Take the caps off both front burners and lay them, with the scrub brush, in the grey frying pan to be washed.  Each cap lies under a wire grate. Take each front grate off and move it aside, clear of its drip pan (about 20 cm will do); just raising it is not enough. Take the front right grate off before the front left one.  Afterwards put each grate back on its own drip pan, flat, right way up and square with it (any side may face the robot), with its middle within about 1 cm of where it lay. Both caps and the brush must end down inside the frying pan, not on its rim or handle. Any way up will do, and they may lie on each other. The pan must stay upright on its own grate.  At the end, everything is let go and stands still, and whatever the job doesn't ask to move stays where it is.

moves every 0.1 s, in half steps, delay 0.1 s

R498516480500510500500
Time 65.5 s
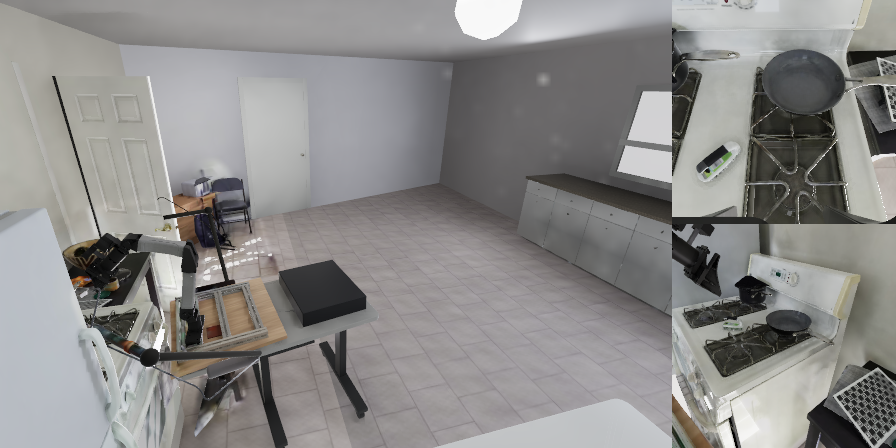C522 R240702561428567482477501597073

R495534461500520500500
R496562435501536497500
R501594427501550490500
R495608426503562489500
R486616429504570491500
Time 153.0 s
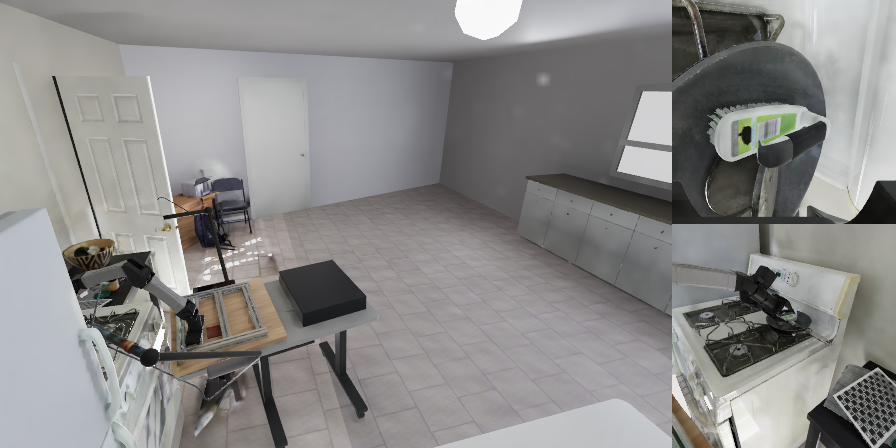C522 R169738565426566489435425490045

R520496507
R537482508
R556450508500500500514
R567398511499500505514
R586368500490508503523
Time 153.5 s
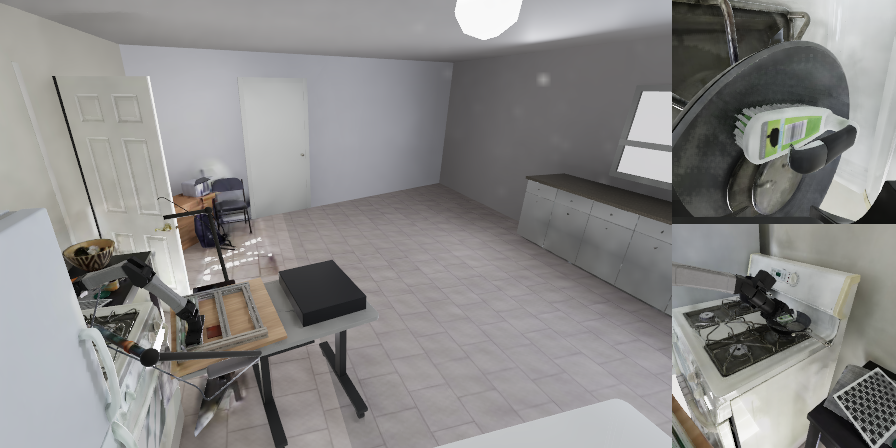C522 R174739566430570490431429489062

R597370486482516501512
R610414455468530493507
R619456422455542487500
R630492406445552479500
R635514407440560473500
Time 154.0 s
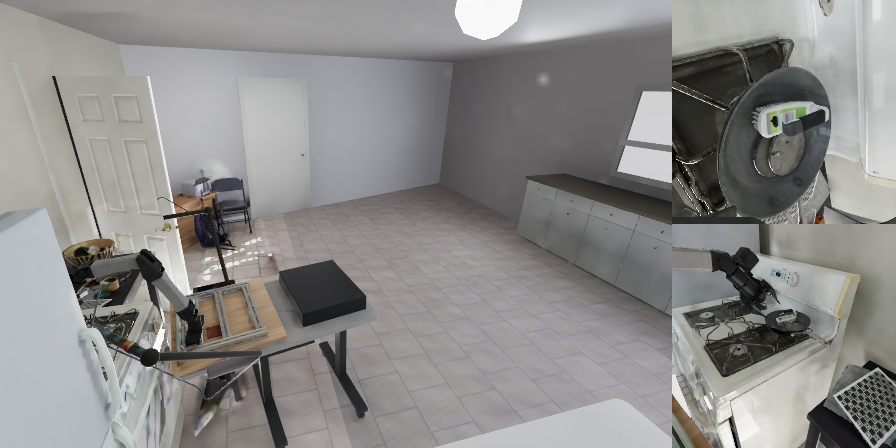C522 R194728556435575490424436512074

R635518414439566472500
R633512418437568473500
R634506417436568475500
R635504414435568474500
R632508416444558477500
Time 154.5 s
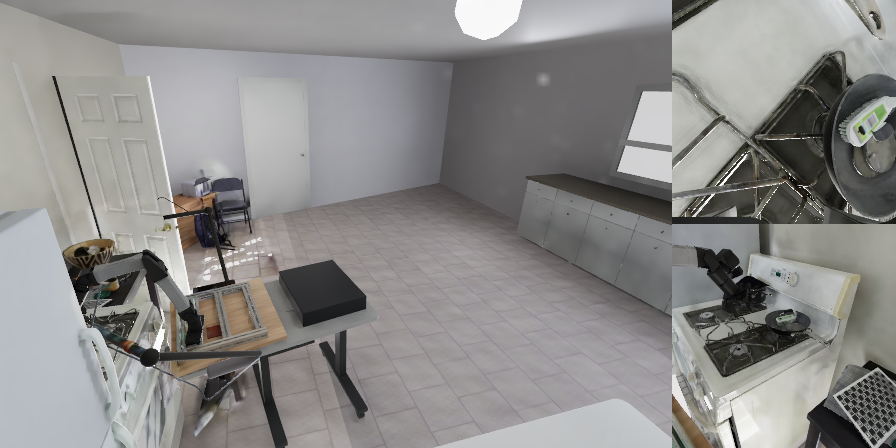C522 R219736539448584486427464559074

R624516419451548480500
R602516432465534488500
R581512444475522494500
R550496470484514500500
R529484490489510502500
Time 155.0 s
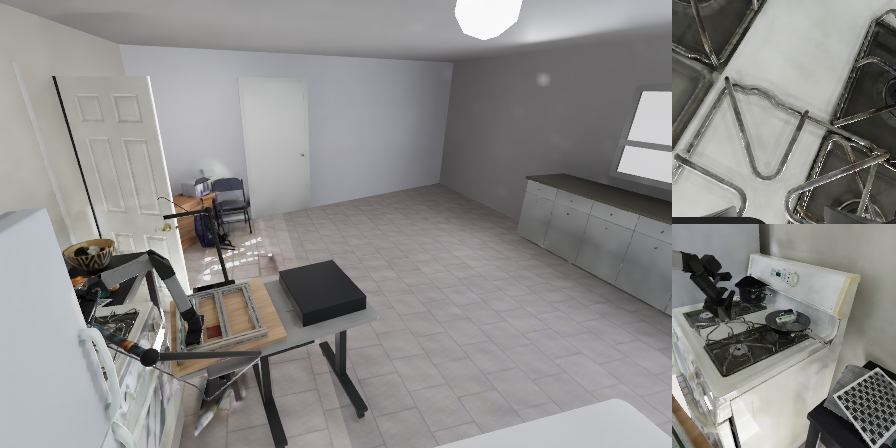C522 R237744526454587482438484577074

R514474501491506505500
R511470503494504506500
R511470503494502506500
R511472503495500508500
R510476501496500505500
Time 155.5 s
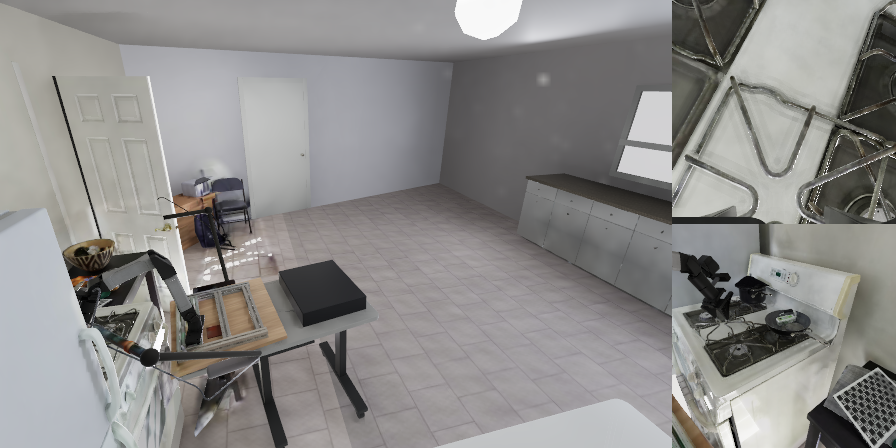C522 R238742526452586481441485579074

R507488500
R503500498
R503504498
R503504498
R502504499
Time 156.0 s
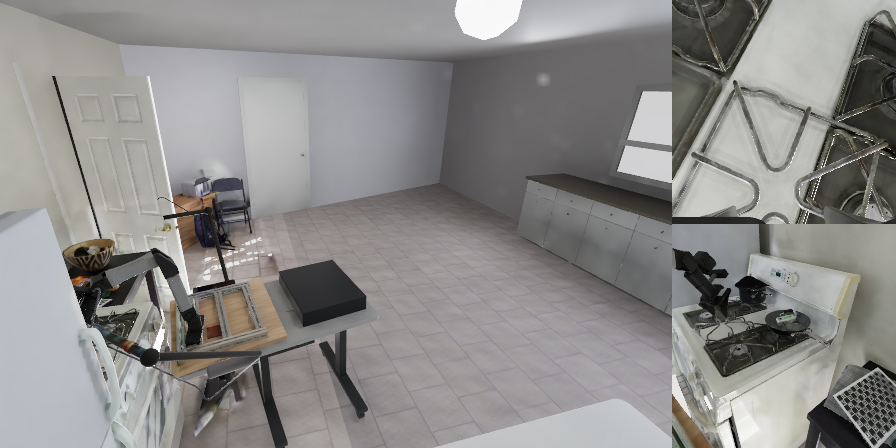C522 R238740526451585480441485579074

R500504500
R501504502
R501504502
R501504502
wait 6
R496506505
R490508511
R489518509502498496500
R490528503503498493500
R489540502505498490500
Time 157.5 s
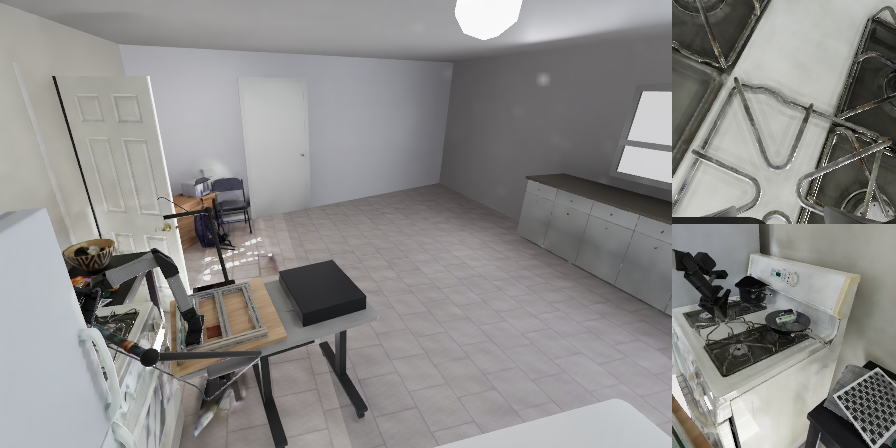C522 R239741526452585480441485579074

R491554501509498488500
R493556500509498488500
R495550499507496489500
R496538500505496490500
R496532500505496492500
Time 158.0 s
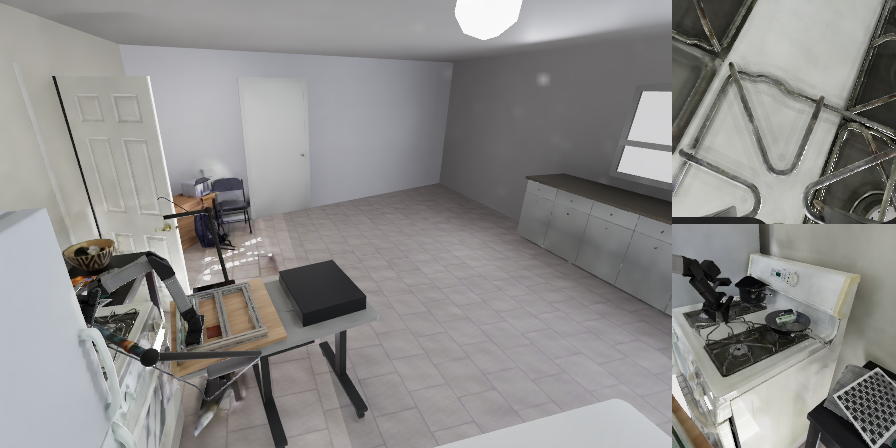C522 R239749526457589485440485578074

R493524500502498496500
R491522496
R491520496
R490518495499498498500
R490516495
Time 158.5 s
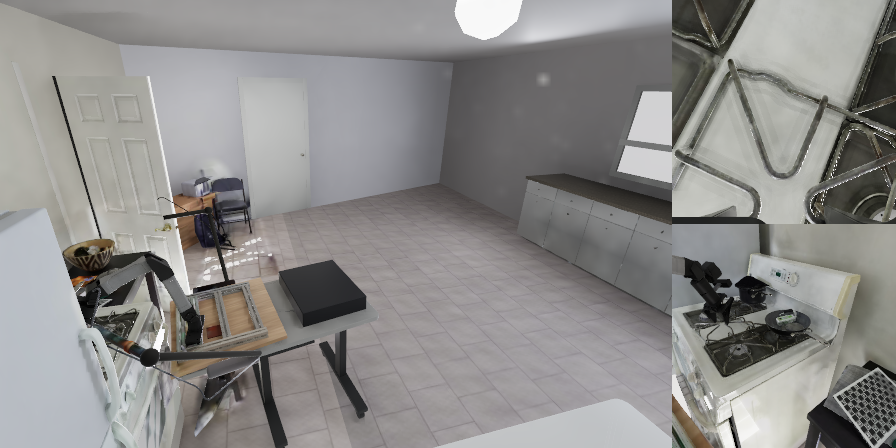C522 R238750526457589485440484578074

R490516495
R491516496
R491516496
R491516496
R491514496
R495512499
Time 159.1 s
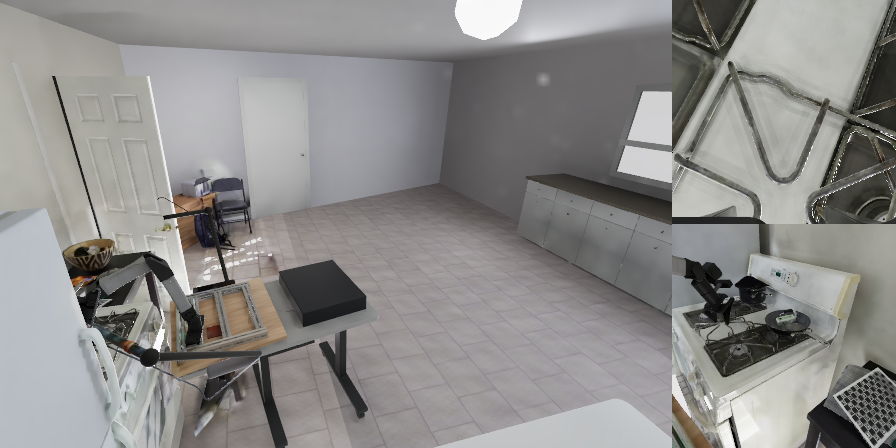C522 R238751525458589484439485578074

R494506501
R497502502
hold
hold
hold
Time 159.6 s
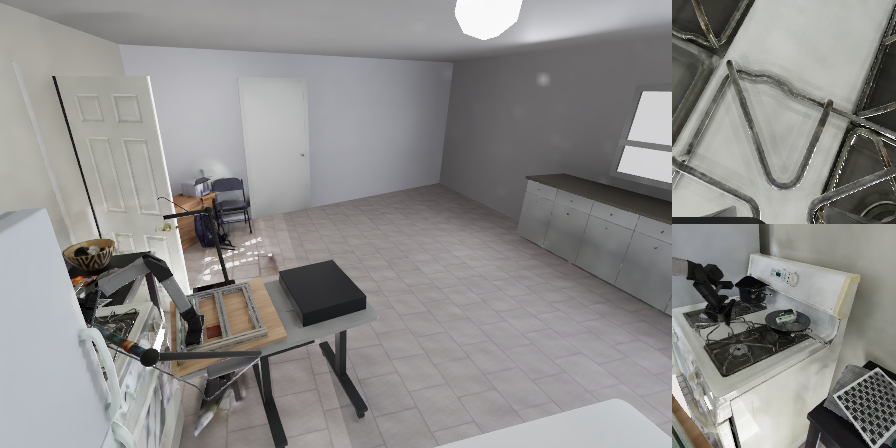C522 R237752525458590484439485578074

hold
R500500500500500500460
R500500500500500500460
R502500499500500500460
R503500501502500499460
R503500501502500499460
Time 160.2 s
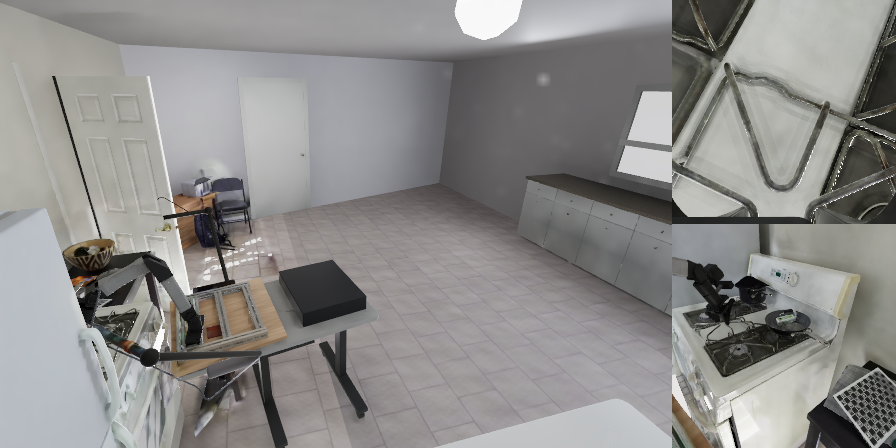C522 R237752525458589484439485578055

R503500501502500499460
R503484501499500503490
R503468501494500506490
R508448493492500510490
R510430485489500513490
R520426451488500512490
R527422416486500511490
R534424374480498510490
R539440339474496507490
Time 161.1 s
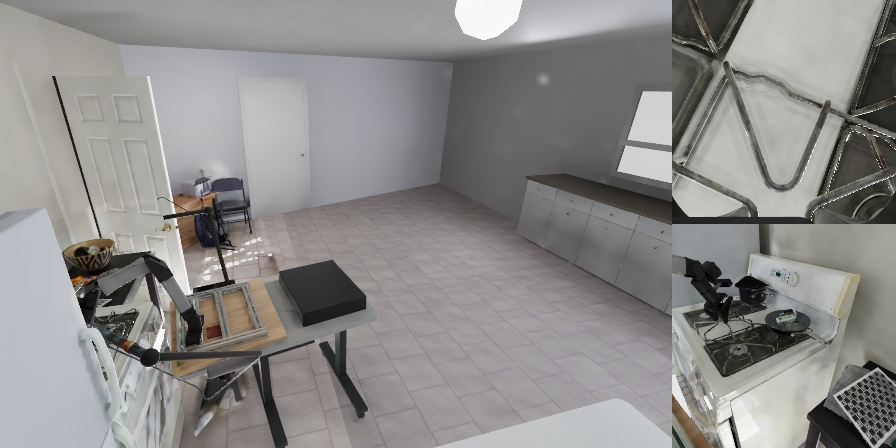C522 R241748520458589485439484577054

R528452336471502506490
R519454349471508506490
R513448359472512508490
R513440355470512509490
R512442357471512510490
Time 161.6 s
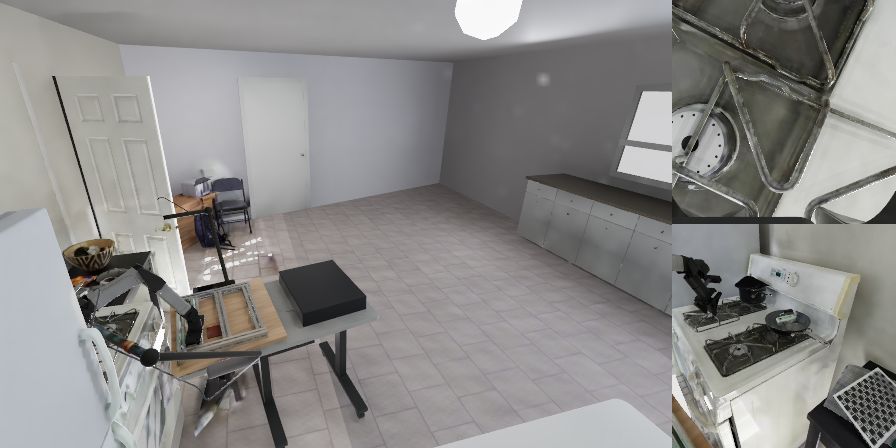C522 R249752491464590477436494576054

R512446360473512509490
R502464394479510508490
R489478423485510509490
R482484455487510510490
R479490473491510512490
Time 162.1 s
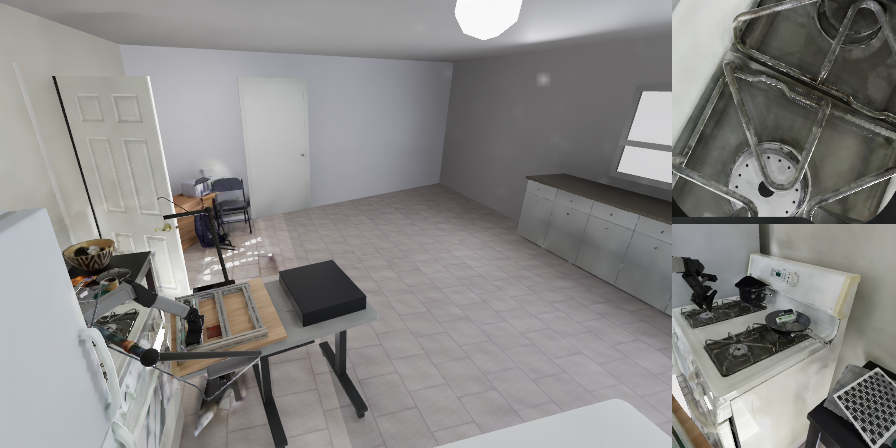C522 R252755472466590472437501578054

R481494481492508514490
R484500484494506513490
R490500495499506510490
R495500499500506507490
R495500499500506507490
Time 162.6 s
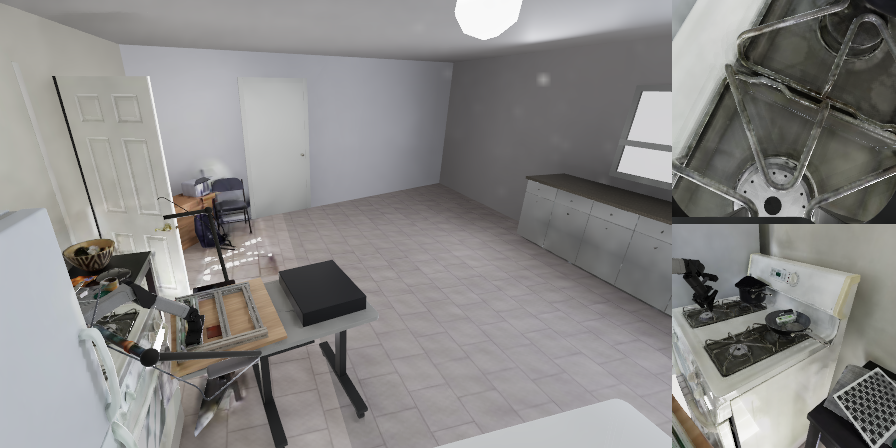C522 R251755470463588469438502579054

R495500499501504506490
R495500499501504506490
R495500499500504507490
R495500499501504506490
R497500502501502506490
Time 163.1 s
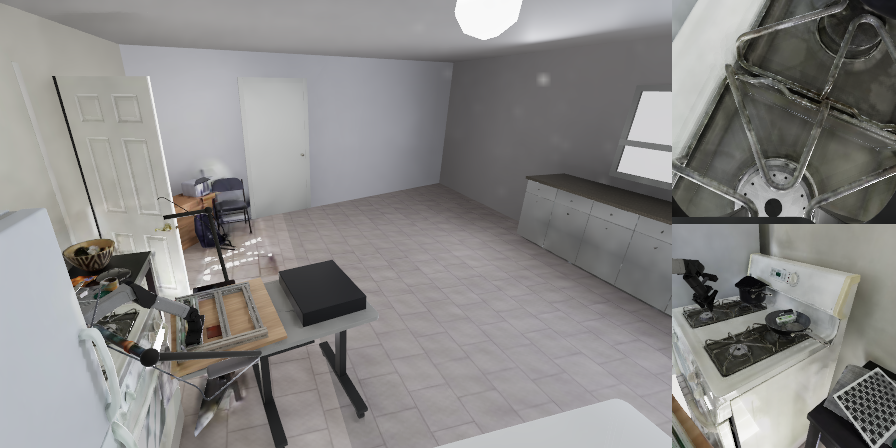C522 R250756470461587470440500580054

R497492499
R497492502
R497492502499502503522
R497494502499500503522
R497494502499500503520
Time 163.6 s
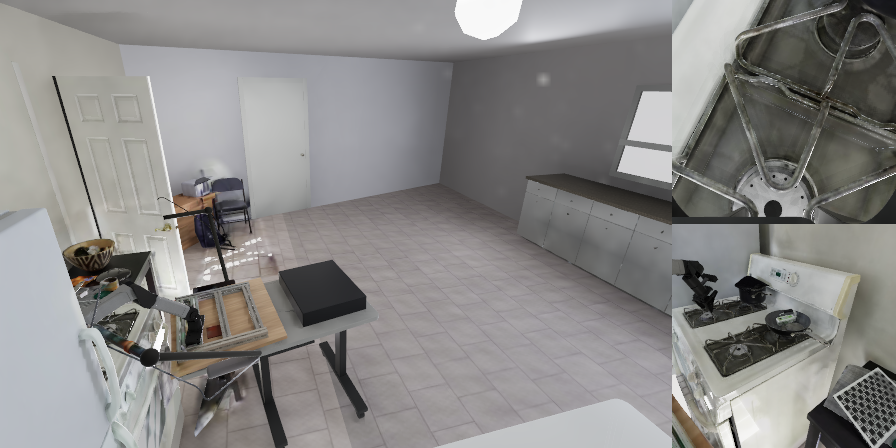C522 R250756470459586470440499580073

R501492502
R503488498
R503488498
R503488498
R503488498
R503464498494500501500
R503440498489500504500
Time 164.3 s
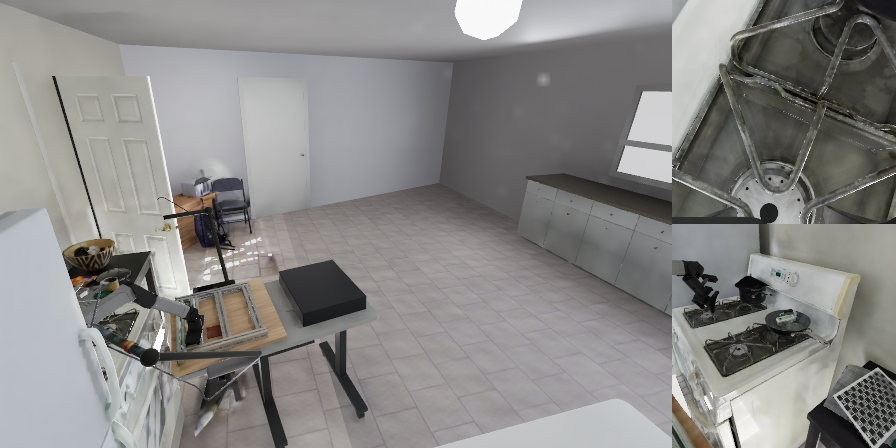C522 R250757470459587471440498580074

R508412514485502507500
R510390529482506509500
R522388564486514508500
R530402589492520507500
R533418609496528505500
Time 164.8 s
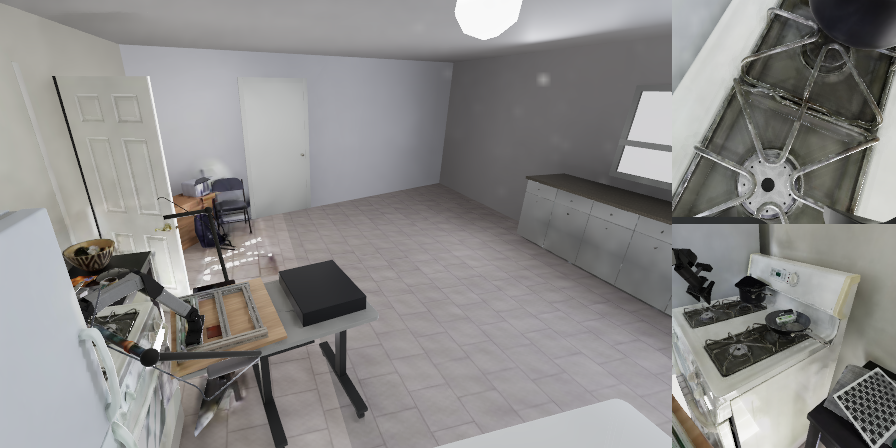C522 R254738478454582466442501581074

R527426615499532505500
R523428617499534505500
R521426616499536505500
R521426616499536505500
R521426613497536507500
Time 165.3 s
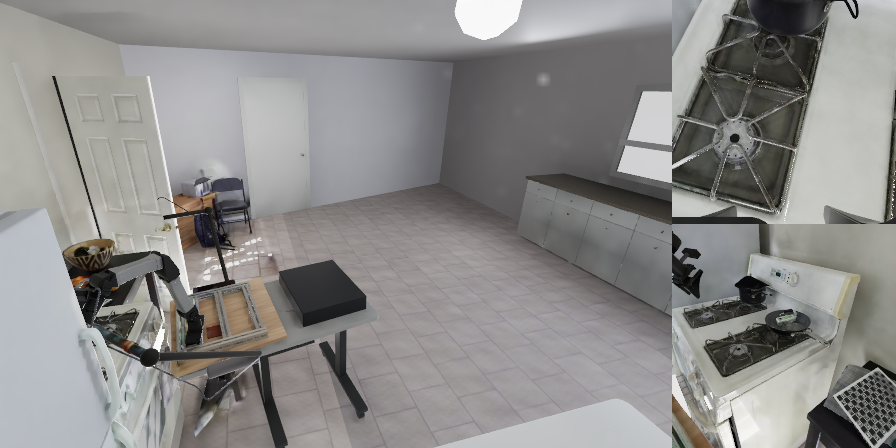C522 R262721502447581475456499590074

R518430608497534507500
R518434604497532507500
R512448582496528505500
R505456560496524505500
R497472530496518505500
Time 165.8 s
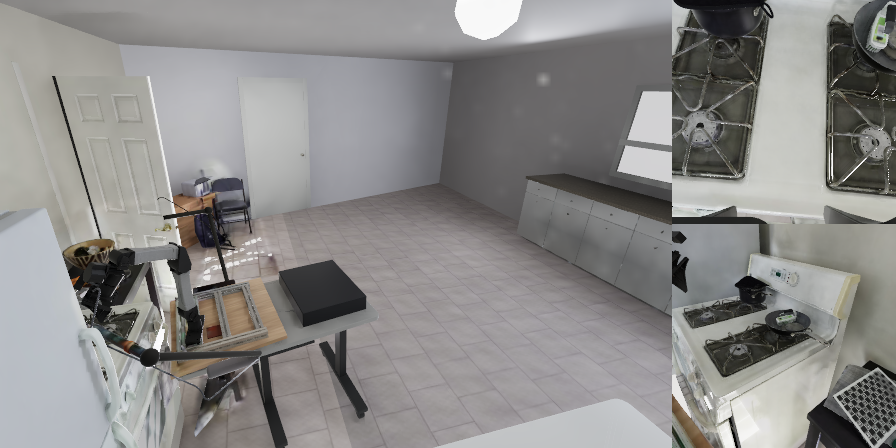C522 R268708523441579484470497595074

R492480510495512503500
R491486501495510503500
R491488501495508503500
R490488499495508503500
R493488500495506503500
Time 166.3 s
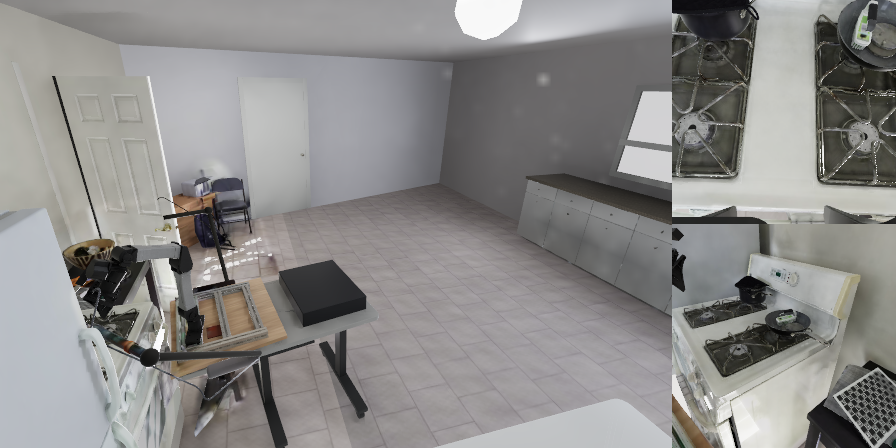C522 R268707524440579486473497596074

R493490500497506502500
R495496499
hold
R497504499
R499506498
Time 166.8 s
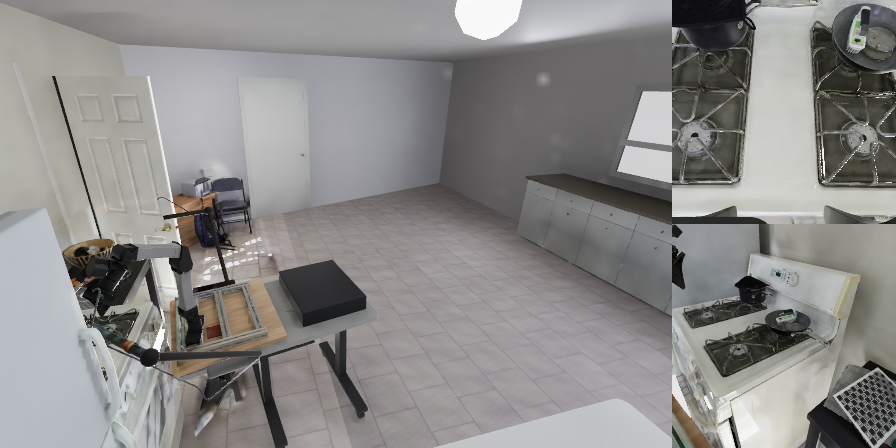C522 R267705524438577485475499597074

R499506498
R499506498
R498506497
R499504498
R499504498
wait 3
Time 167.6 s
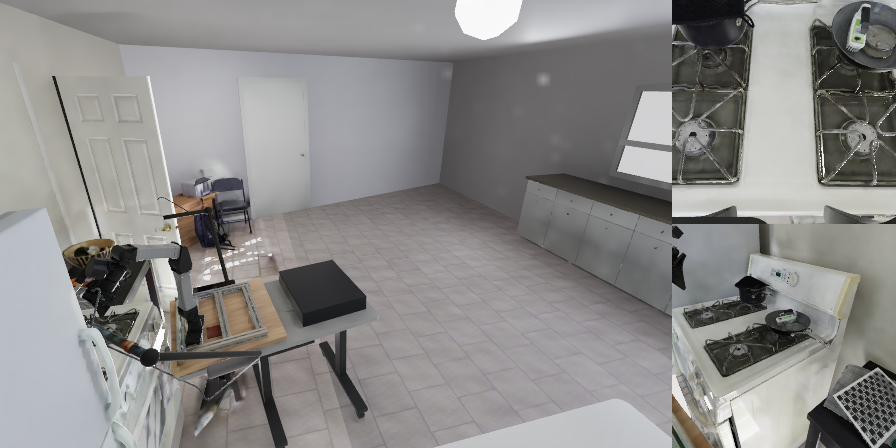C522 R267706524439578486476498597074

hold
hold
hold
hold
hold
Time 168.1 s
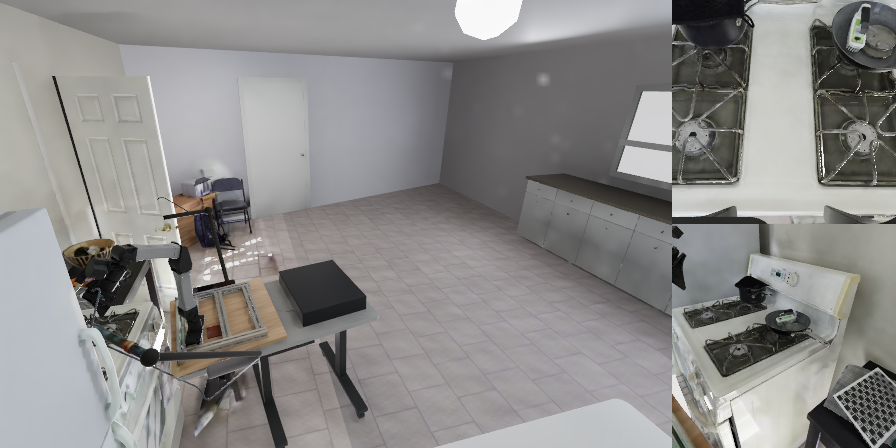C522 R267706524439578486476498597074

hold
hold
hold
hold
hold
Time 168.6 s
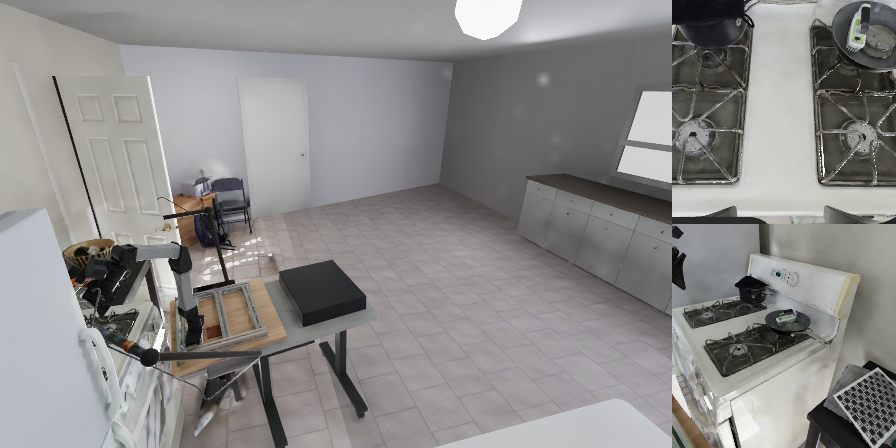C522 R267706524439578486476498597074

done
